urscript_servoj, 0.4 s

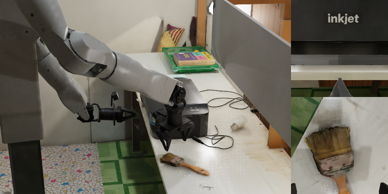R joints -28 -35 58 62 39 3 54, 549 -267 87, 7 7 -100, 90 43 9, 89. L joints 0 2 -13 -34 4 -52 -3, 480 151 22, 99 -12 -9, -12 -99 0, 0. Torso joints -65. Base. Camera 65 -1768 930, 22 90 -39, 97 -24 0
servoj([-0.4862, -0.6155, 1.0081, 1.0812, 0.6855, 0.0542, 0.9504]) # right
rq_move(2) # right
servoj([0.0004, 0.0296, -0.2284, -0.5859, 0.0705, -0.9036, -0.0561]) # left
rq_move(255) # left
set_torso([-0.065])
set_base([0.000, 0.000, 0.0000])

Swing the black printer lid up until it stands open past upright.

servoj([-0.5175, -0.5875, 1.0531, 1.0299, 0.7304, 0.1187, 0.9629]) # right
servoj([0.0004, 0.0310, -0.2376, -0.5852, 0.0706, -0.9036, -0.0563]) # left
set_base([0.000, 0.000, -0.0005])
